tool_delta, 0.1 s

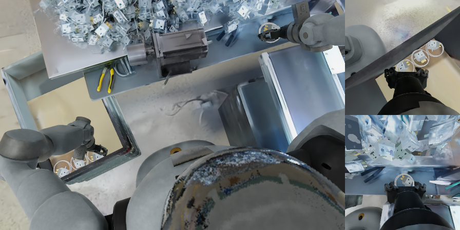R 379 978 504, -15 88 44, 95 0 32, 86. L -373 1311 38, -5 96 -27, -99 -1 16, 92. Camera 910, 0 98 17, 100 0 0

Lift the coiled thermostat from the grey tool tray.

R500500500500500500482 L499498499500500500501
